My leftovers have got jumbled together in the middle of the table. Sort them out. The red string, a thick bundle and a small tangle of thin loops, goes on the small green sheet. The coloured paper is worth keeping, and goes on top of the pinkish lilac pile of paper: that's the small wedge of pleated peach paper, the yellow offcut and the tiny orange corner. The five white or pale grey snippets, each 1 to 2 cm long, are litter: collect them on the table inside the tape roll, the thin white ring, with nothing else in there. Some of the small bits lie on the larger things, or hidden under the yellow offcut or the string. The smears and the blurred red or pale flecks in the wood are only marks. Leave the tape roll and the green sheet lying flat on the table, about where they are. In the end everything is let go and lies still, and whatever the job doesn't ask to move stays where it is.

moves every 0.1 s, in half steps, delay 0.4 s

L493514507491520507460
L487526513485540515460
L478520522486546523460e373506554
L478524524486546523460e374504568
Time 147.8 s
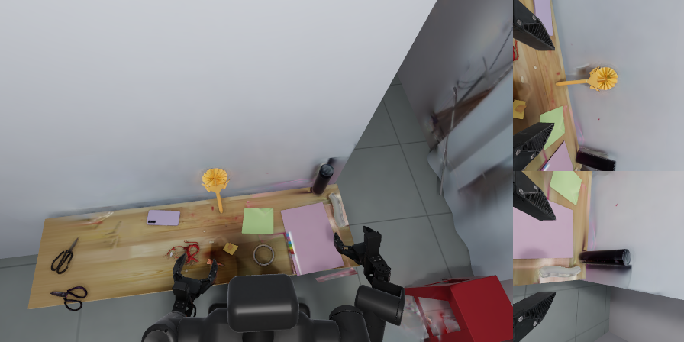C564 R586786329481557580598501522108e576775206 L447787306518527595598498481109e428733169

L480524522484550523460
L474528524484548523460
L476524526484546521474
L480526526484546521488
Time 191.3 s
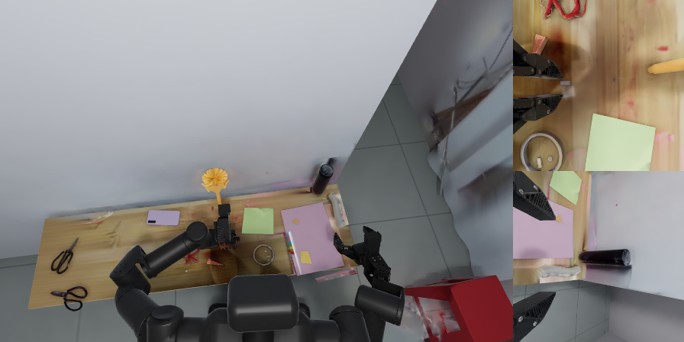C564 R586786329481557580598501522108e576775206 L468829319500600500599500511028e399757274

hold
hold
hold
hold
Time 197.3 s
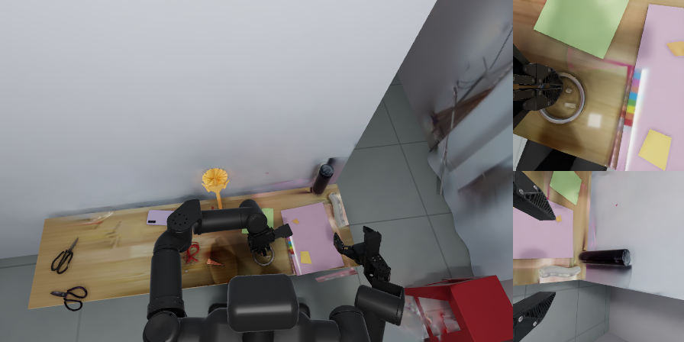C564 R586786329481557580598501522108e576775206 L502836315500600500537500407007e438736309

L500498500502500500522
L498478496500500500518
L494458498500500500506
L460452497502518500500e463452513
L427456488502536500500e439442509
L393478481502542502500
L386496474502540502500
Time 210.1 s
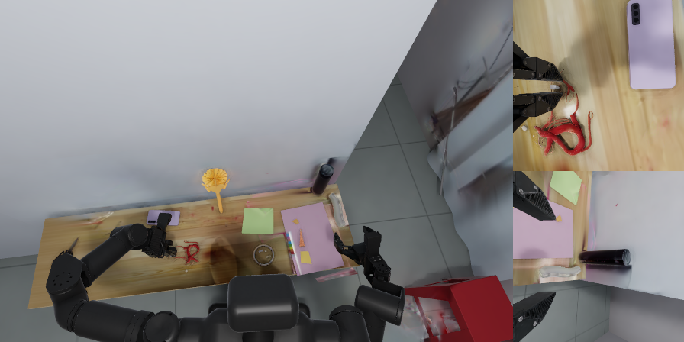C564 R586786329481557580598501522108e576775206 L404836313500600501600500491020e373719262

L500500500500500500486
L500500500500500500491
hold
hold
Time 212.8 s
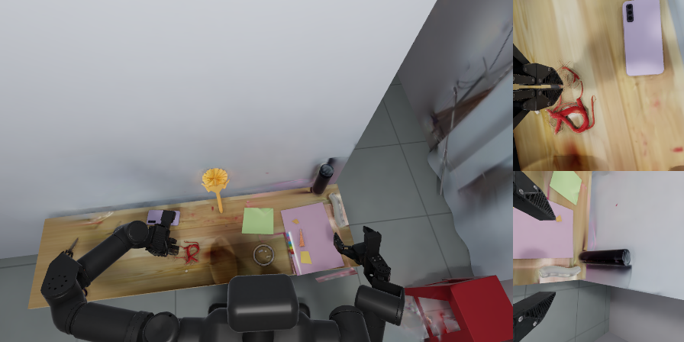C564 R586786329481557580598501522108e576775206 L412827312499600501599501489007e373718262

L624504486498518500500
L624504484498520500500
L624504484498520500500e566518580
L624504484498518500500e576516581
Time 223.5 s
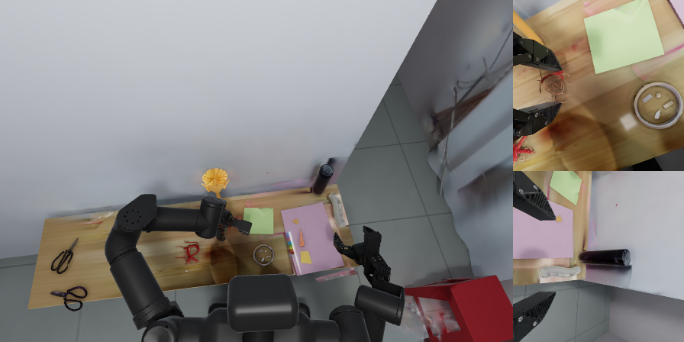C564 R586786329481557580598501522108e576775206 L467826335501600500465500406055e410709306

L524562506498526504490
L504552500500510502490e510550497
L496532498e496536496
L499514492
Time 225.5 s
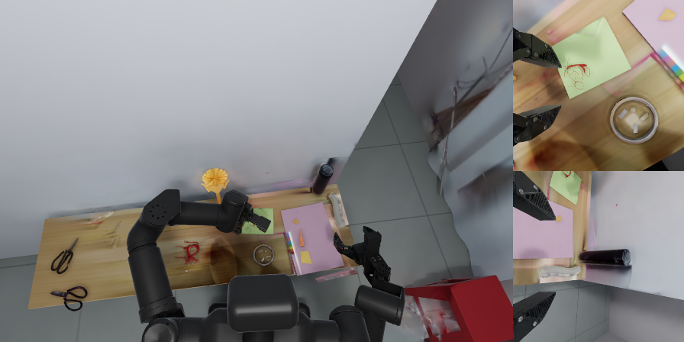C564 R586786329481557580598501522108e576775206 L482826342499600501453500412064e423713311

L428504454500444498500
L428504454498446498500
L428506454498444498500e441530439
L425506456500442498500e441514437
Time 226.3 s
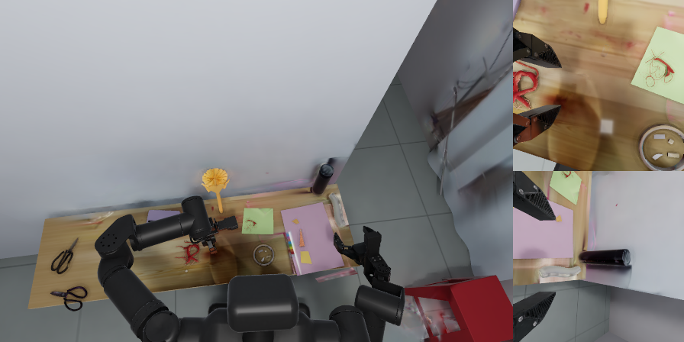C564 R586786329481557580598501522108e576775206 L448827321499600500538500408064e393729290

L477502490500482500500e483478485
L486502501
hold
hold
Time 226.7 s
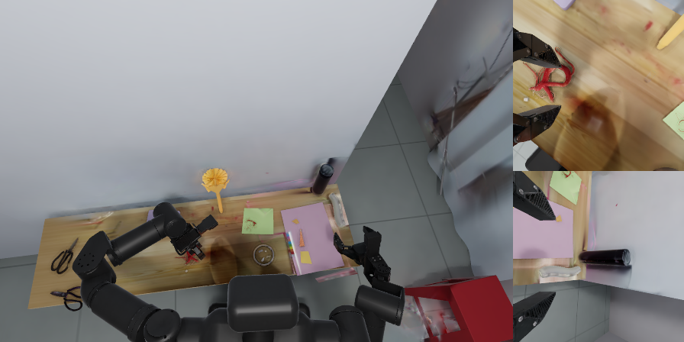C564 R586786329481557580598501522108e576775206 L434828315500600500566500425064e383729278

hold
L502506502500500498460
L502510502500500498460
L500514498500498500462
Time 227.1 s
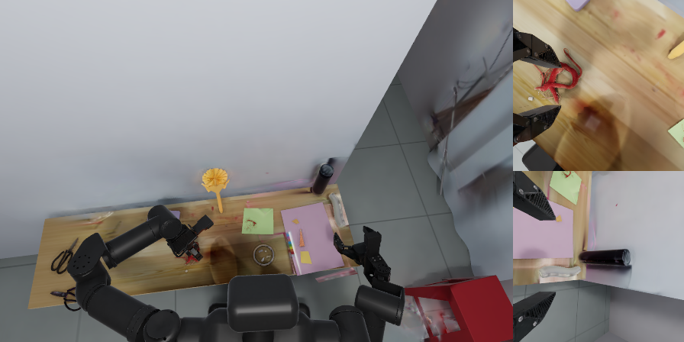C564 R586786329481557580598501522108e576775206 L431828313500600500571500430064e381727276

L500518496498498500481
L500520498498500500491
L500522498
L500522496
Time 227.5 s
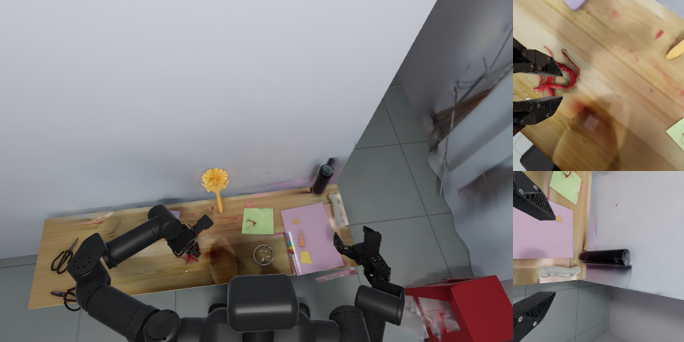C564 R586786329481557580598501522108e576775206 L431829314500600500571500430036e381727276

L498524496e503496508
L500520496e503494508
L496514500
L498510504
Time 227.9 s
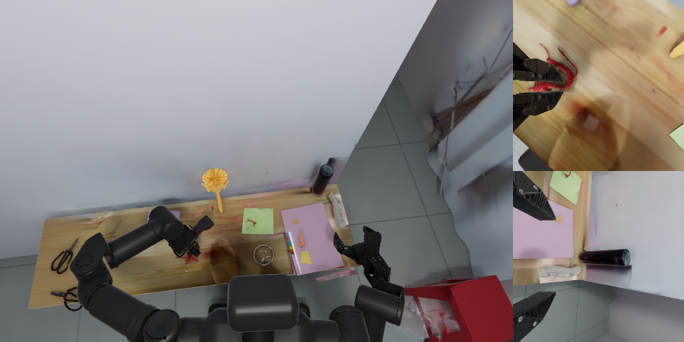C564 R586786329481557580598501522108e576775206 L431832314501600500572500430017e381728276

L500510502
L500506498
L500504496
hold
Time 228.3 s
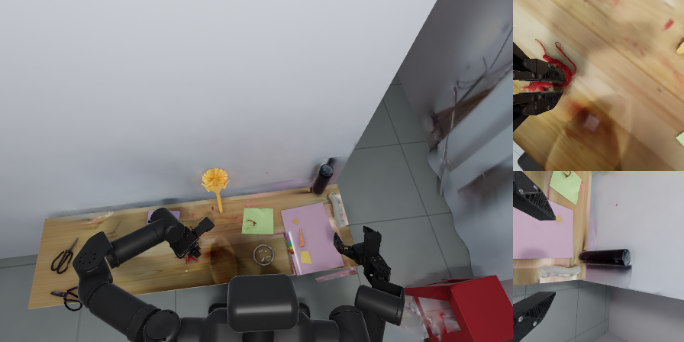C564 R586786329481557580598501522108e576775206 L431836313501600500571499430017e382728277

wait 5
L500500500500500500483
L500500500500500500483
L500500500500500500490
L500500500500500500493
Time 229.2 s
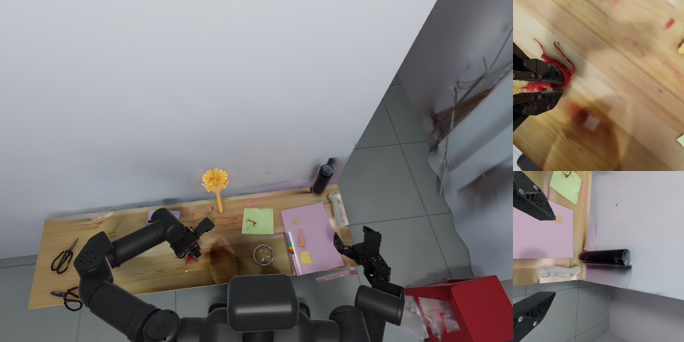C564 R586786329481557580598501522108e576775206 L431837314501600500572499430017e382728278

L500500500500500500493
L500500500500500500493
L500488500
L500476500
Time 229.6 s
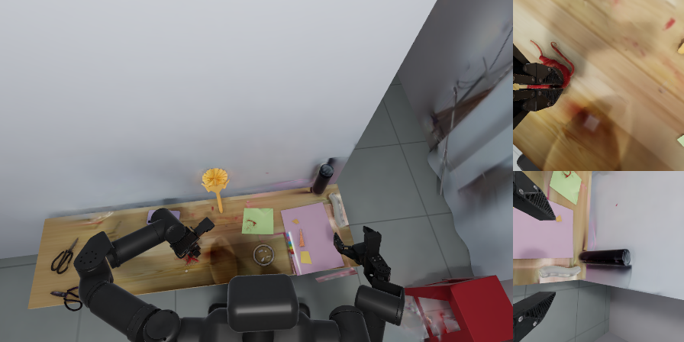C564 R586786329481557580598501522108e576775206 L431837314501600500572499430008e382728278

L507458509
L515446515
L511464515
L503486512
L502496504e500490504
L502496504
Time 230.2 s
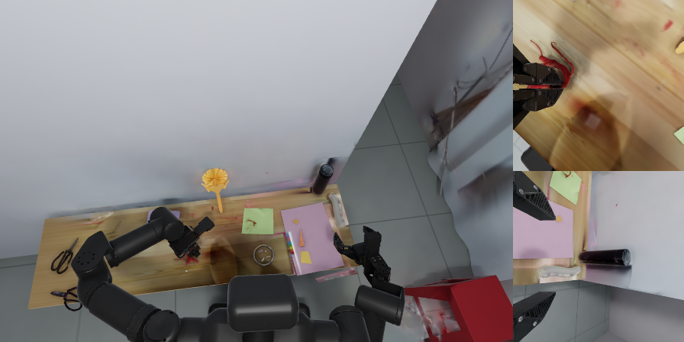C564 R586786329481557580598501522108e576775206 L432832313500600498572499431008e382727278

L502496502
L502496502
hold
hold
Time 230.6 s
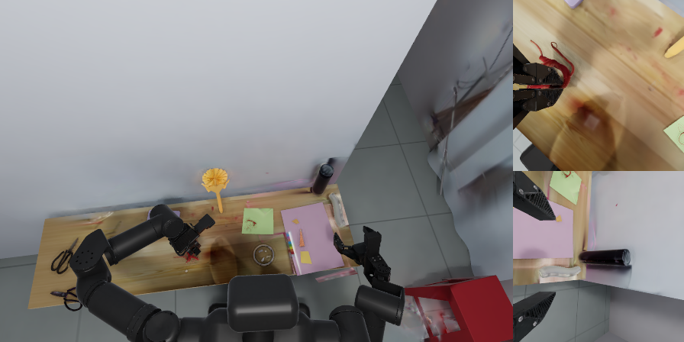C564 R586786329481557580598501522108e576775206 L433829314500600499572499431008e382725278

hold
hold
hold
L519496508500512500493
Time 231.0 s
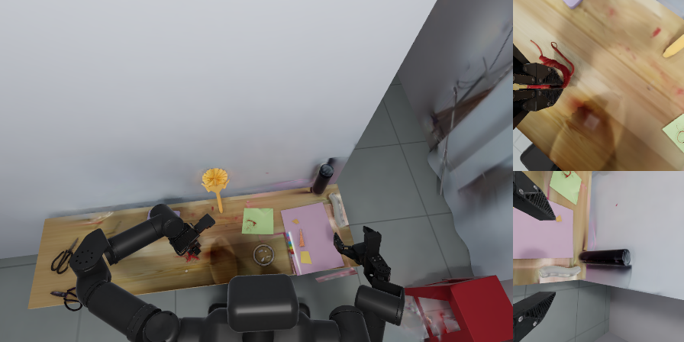C564 R586786329481557580598501522108e576775206 L433829314501600500572499430008e382725279

L539492515500522500493
L570488528502536500493
L585486535502548500493
L599486540500554500493e577476585
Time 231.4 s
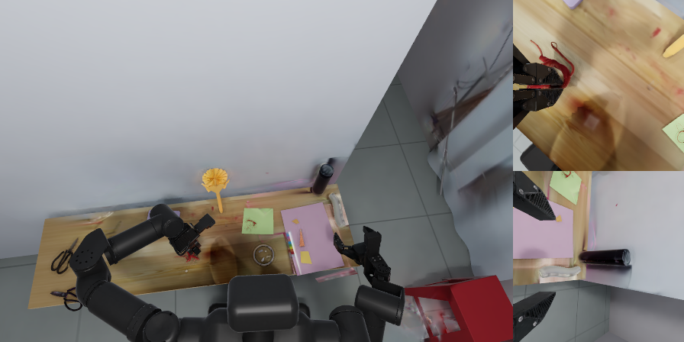C564 R586786329481557580598501522108e576775206 L433829315500600499571499429008e383725280

L601488540500556500493e585460585
L597492544504556502493
L597496542502556502493
L599498540500556502493
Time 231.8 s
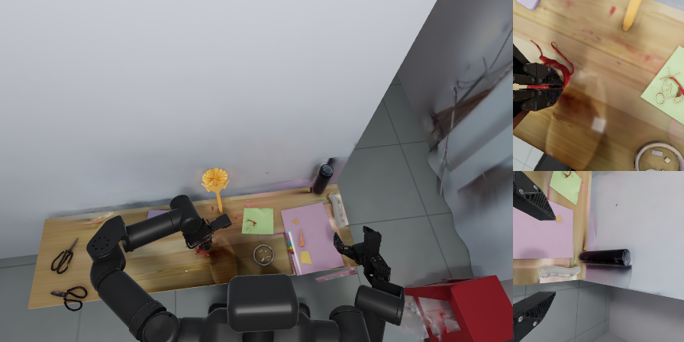C564 R586786329481557580598501522108e576775206 L448827320501600499547499412008e393725291

L595498544502556502493
L595500544502556502493
L593500544502556502493
L593502544504556502493
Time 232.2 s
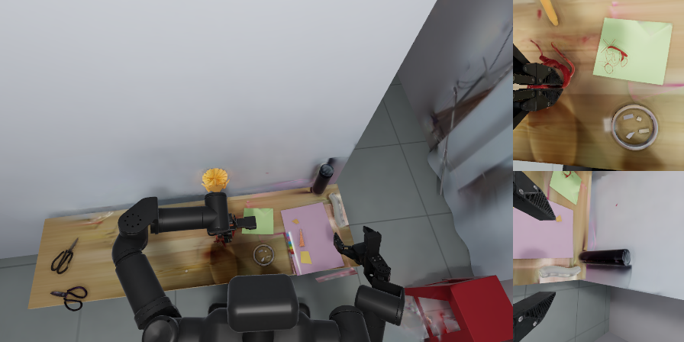C564 R586786329481557580598501522108e576775206 L470826328501600499507499400008e412718306

L591504546504554502493
L569524536502552500493
L548544530502552500493
L517552511500532502493e520552498
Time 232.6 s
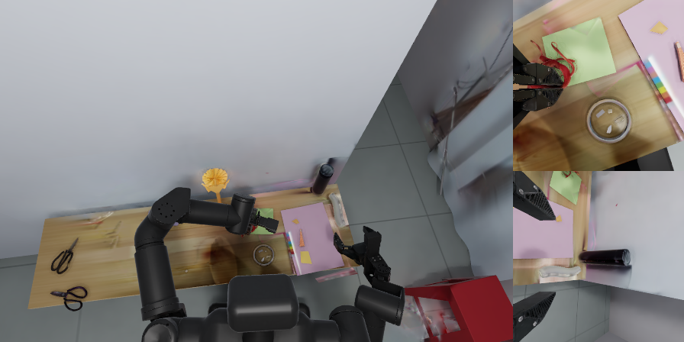C564 R586786329481557580598501522108e576775206 L491825336501600499465499406008e431711313

L504548502500512502493e500556494
L502528496
L504508496
L504500500
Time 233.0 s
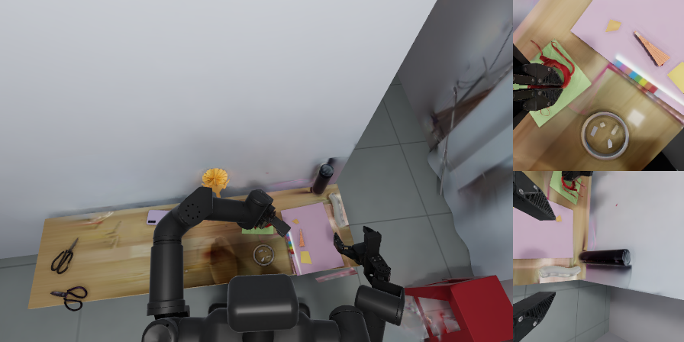C564 R586786329481557580598501522108e576775206 L505831343500600501433501426007e444712314

hold
hold
hold
hold
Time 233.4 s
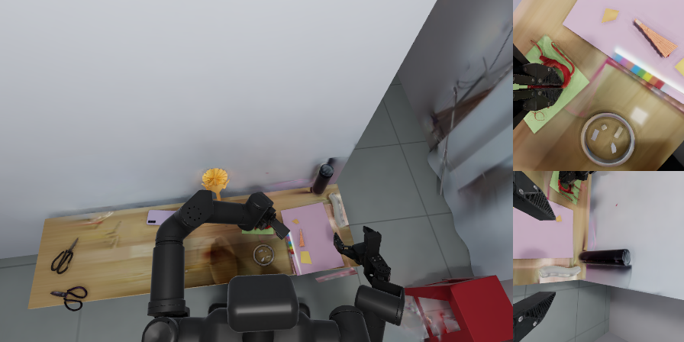C564 R586786329481557580598501522108e576775206 L505835343500600501430500428007e444718314

L502500500500500500514
L502500500500500500511
L498478498500500500509
L494458496e470490502
L469450485500480500500e442488499
L447458465498460498500
L422478449498456498500
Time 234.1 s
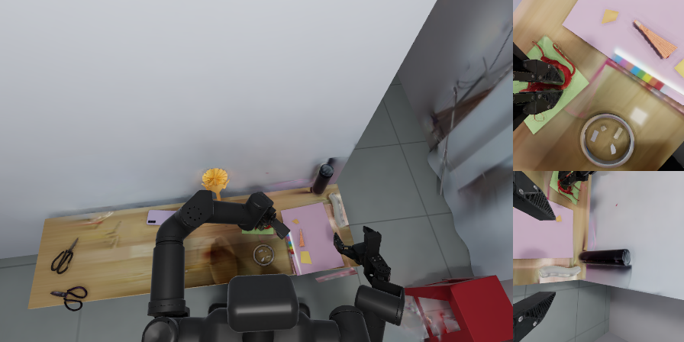C564 R586786329481557580598501522108e576775206 L505835343500600500430500428016e443718314

L410492444500456498500
L403502436500454500500
L405504434498454500500
L405504434498456498500
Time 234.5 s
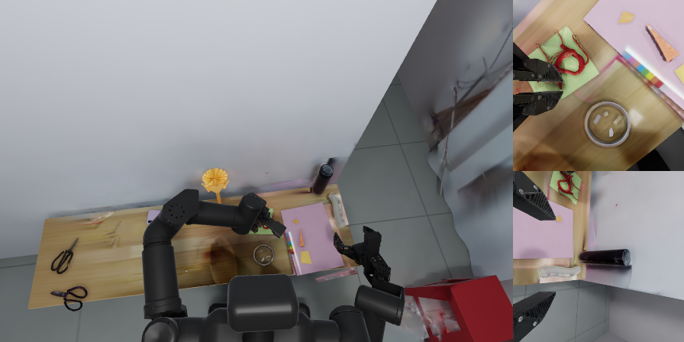C564 R586786329481557580598501522108e576775206 L496827338500600500446500416017e432717313

L405504436498454498500
L405504434498454500500
L407504436498454500500
L407504436498454498500
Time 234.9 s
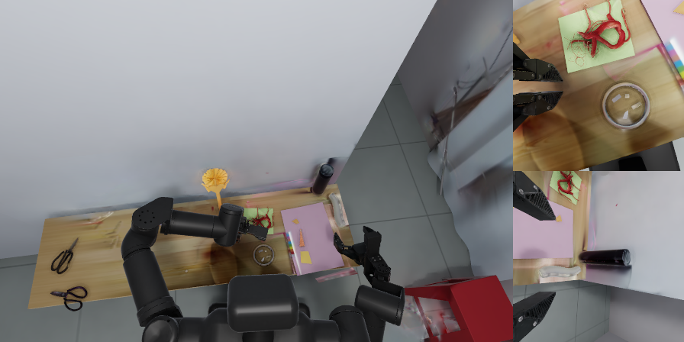C564 R586786329481557580598501522108e576775206 L475827327500600501477501403017e413721306

L405504438498454498500e419506413
L403504438498452498500e425480413
L398502445500452500500
L406504448500458502500
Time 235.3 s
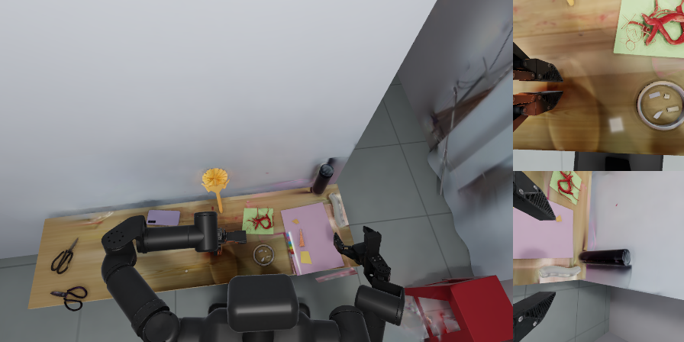C564 R586786329481557580598501522108e576775206 L457828316499600501507501400017e397730294

L418504449500462500500
L437502461500470500500
L448502468498478502500
L477500482498490500500
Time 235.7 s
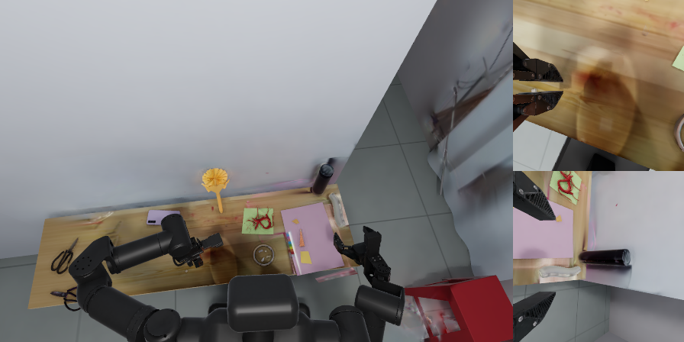C564 R586786329481557580598501522108e576775206 L437828304500600500541500409017e381729275

L493500493
L504500498
hold
hold
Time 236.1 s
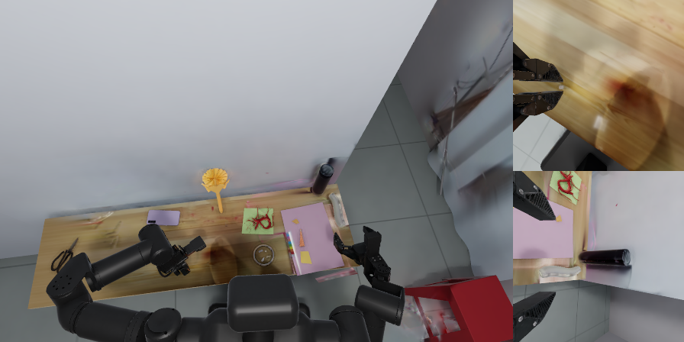C564 R586786329481557580598501522108e576775206 L423829296500600500561500421017e373723261

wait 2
L500512498
L500522496
L501532492
L500536494
L499530494
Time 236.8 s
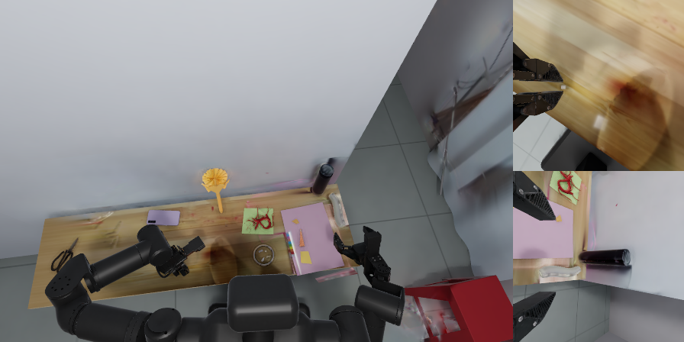C564 R586786329481557580598501522108e576775206 L422829295500600500561500421017e373722260

L499522494
L498516496
L498512496
L498506498
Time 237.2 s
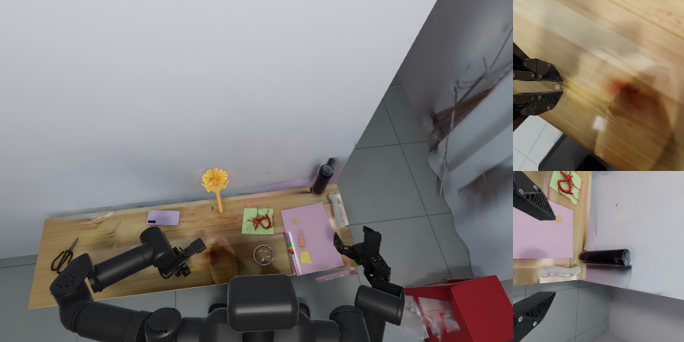C564 R586786329481557580598501522108e576775206 L423835295500600500561500421017e374725261

hold
hold
hold
L500502498500500500488
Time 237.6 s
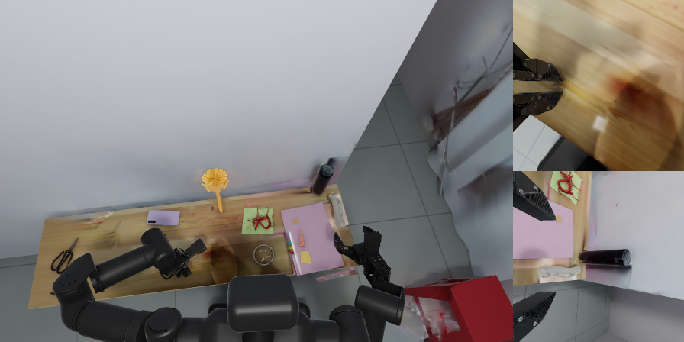C564 R586786329481557580598501522108e576775206 L423838295500600500561500421017e374726261

L500502498500500500488
L500500500500500500493
hold
hold
hold
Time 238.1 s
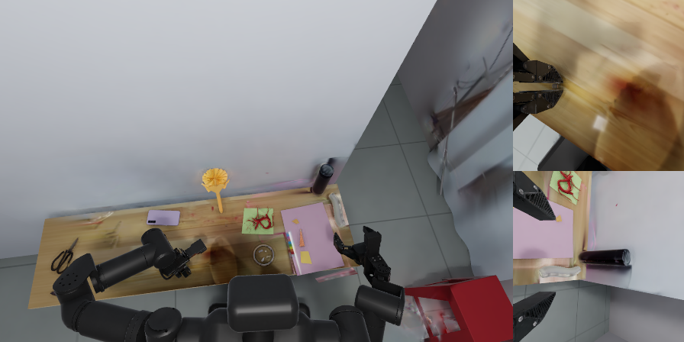C564 R586786329481557580598501522108e576775206 L423838295500600500561500421014e374726261

L498488500
L498476500
L510458505
L517446509
L513464513
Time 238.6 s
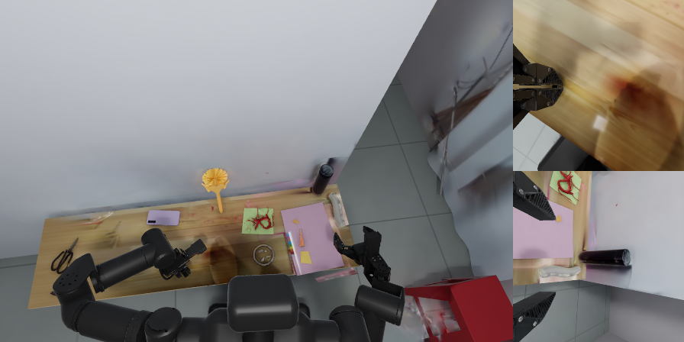C564 R586786329481557580598501522108e576775206 L422838294500600499561500421007e374726261

L503488510
hold
hold
hold
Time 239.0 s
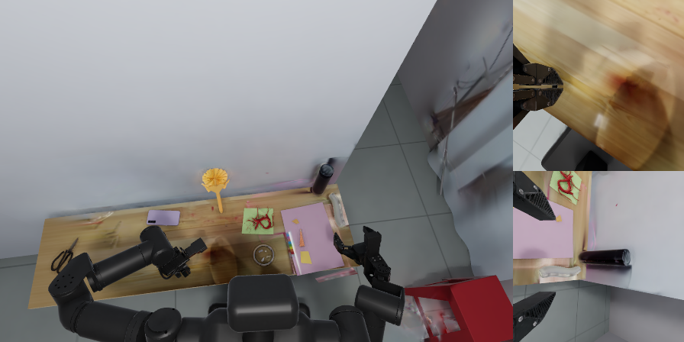C564 R586786329481557580598501522108e576775206 L424830294500600499561499421007e373724261

hold
L520494506
L539492509
L567490518
L581488521
L598488524
L604490525e557520585
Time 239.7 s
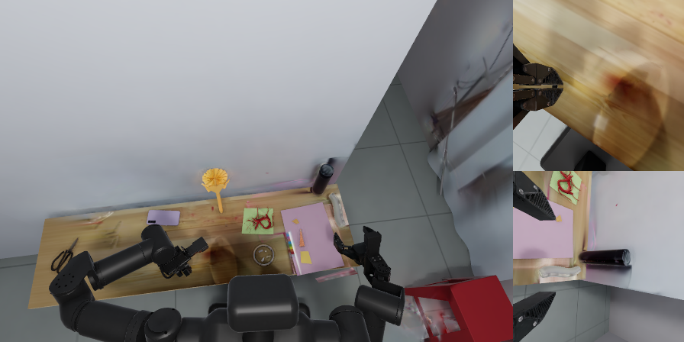C564 R586786329481557580598501522108e576775206 L425829295500600499561500421007e374724262

L608498523e565512588
L604500527
L606500523
L609502521
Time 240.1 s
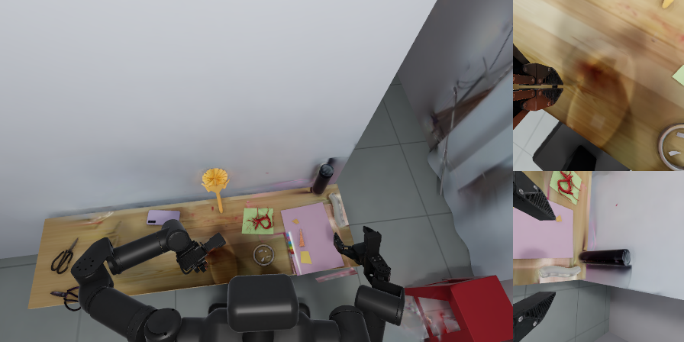C564 R586786329481557580598501522108e576775206 L445826298500600500561500421007e383732276

L608502523
L608502523
L608502523e598492554
L606502523e602486549
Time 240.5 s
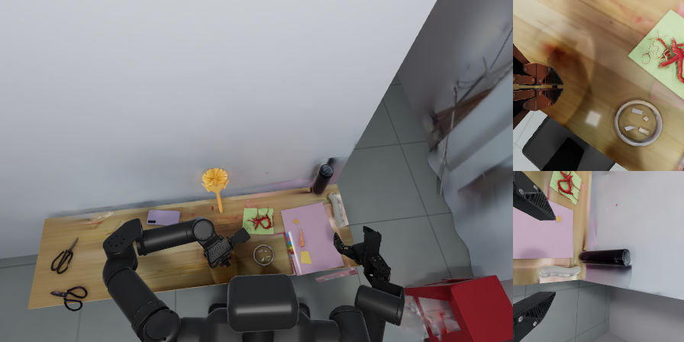C564 R586786329481557580598501522108e576775206 L468826303500600500561500421007e399735292

L581522521
L557544515
L526550502
L508542497
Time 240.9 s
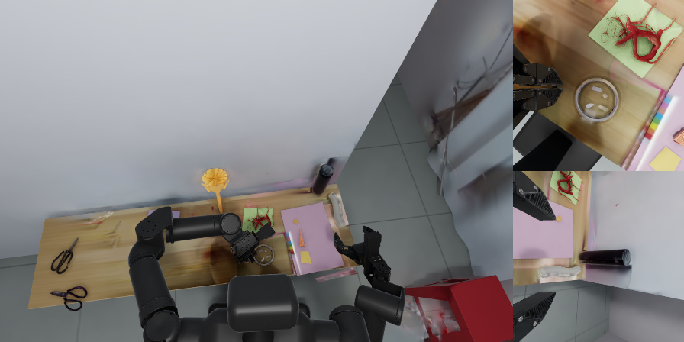C564 R586786329481557580598501522108e576775206 L491826307501600499561499421007e418737303

L500524496
L500508494
L500502496
L498502496
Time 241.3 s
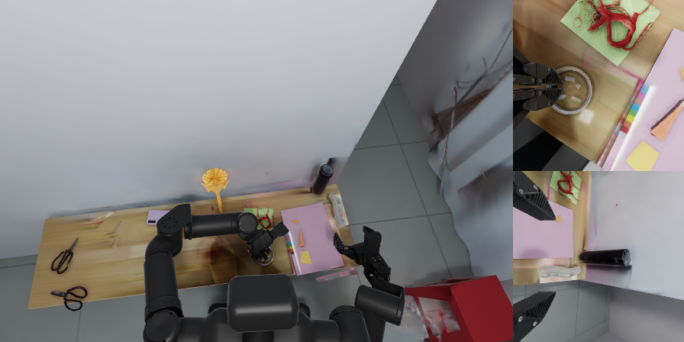C564 R586786329481557580598501522108e576775206 L501832310501600501561500421007e430739306

L498502496
L500502496
L500502498
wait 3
L500500500500500500512
L500500500500500500512
L500482500500500500509
L500462500
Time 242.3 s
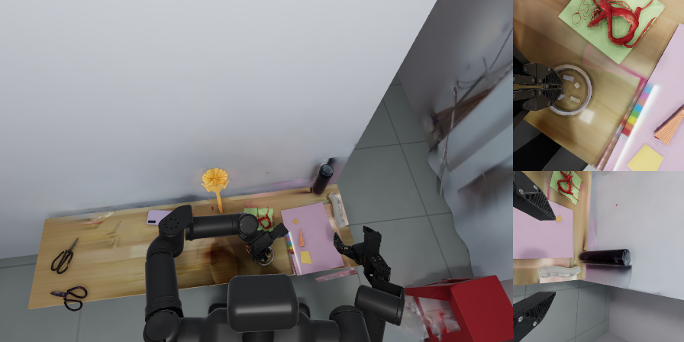C564 R586786329481557580598501522108e576775206 L501835310500600500561500421007e431741306

L500436506
L501418508
L503414510
L503418510
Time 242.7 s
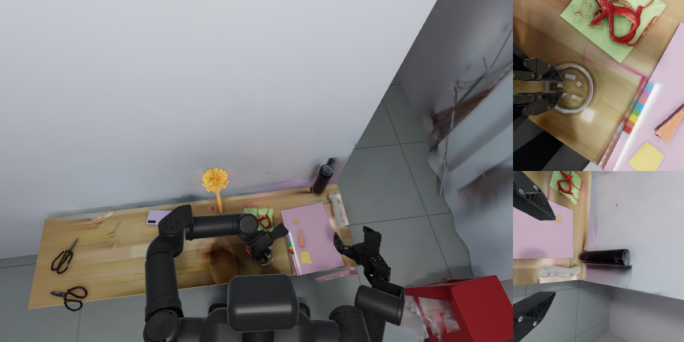C564 R586786329481557580598501522108e576775206 L501833309500600499561499421018e430739306

L501436510e493438517
L501452510e495440516
L497474508
L500490504
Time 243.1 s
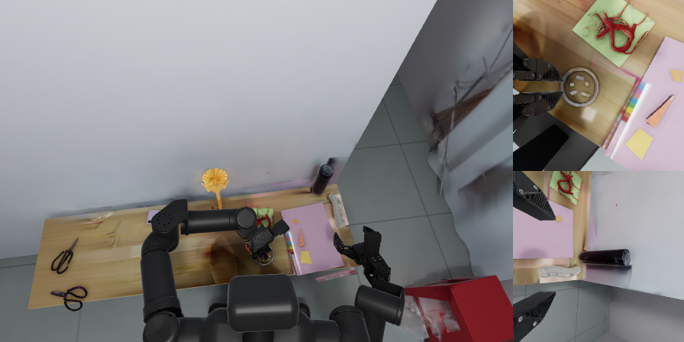C564 R586786329481557580598501522108e576775206 L501818308500600498561499421018e428732309

hold
hold
hold
hold
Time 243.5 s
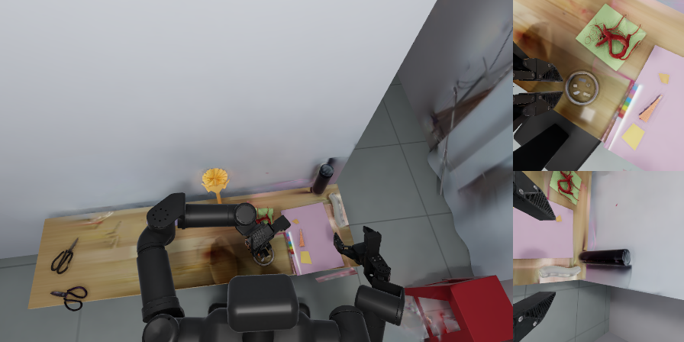C564 R586786329481557580598501522108e576775206 L501810310500600500561500421018e427724311

hold
hold
hold
hold
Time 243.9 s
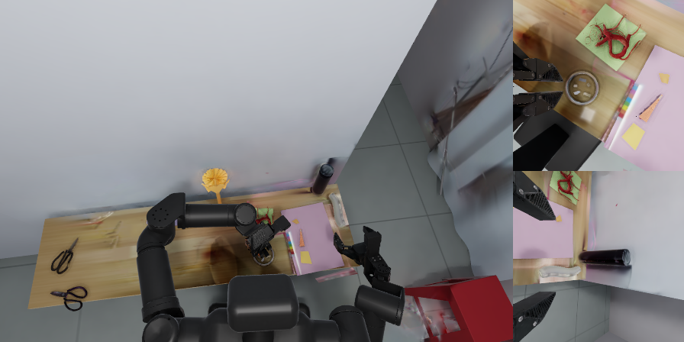C564 R586786329481557580598501522108e576775206 L501810310500600500561500421018e427724311

hold
hold
hold
hold
